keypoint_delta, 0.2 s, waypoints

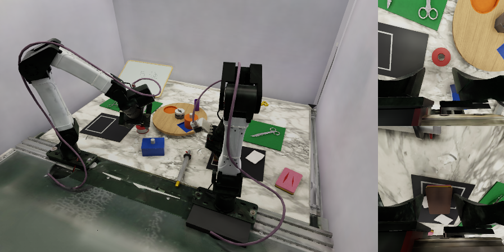R 127 647 698, -34 94 4, 14 1 99, 88. L -221 621 847, 5 76 65, 99 2 -10, 79. Camera 673, 0 59 80, 100 0 0

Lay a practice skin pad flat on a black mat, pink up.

R500498502500502501500500501 L502494500506496503497499503
